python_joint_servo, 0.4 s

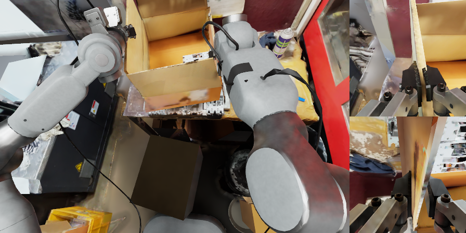R joints 63 75 -123 54 -22 41 -5, 787 -184 239, 58 16 -80, -13 99 10, 15. L joints -52 -68 68 -69 -137 22 -64, 794 131 406, 83 16 -53, 19 -98 1, 3. Camera 280 -175 848, 35 21 -91, 9 -98 -19
right.servo_j([1.096, 1.302, -2.154, 0.947, -0.383, 0.717, -0.093])
right.gripper.move(0.015)
left.servo_j([-0.900, -1.188, 1.186, -1.211, -2.385, 0.381, -1.120])
left.gripper.move(0.003)

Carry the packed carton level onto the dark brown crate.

right.servo_j([1.224, 1.289, -2.156, 1.185, -0.270, 0.650, -0.246])
right.gripper.move(0.000)
left.servo_j([-0.907, -0.947, 1.136, -1.472, -2.430, 0.305, -1.102])
left.gripper.move(0.000)
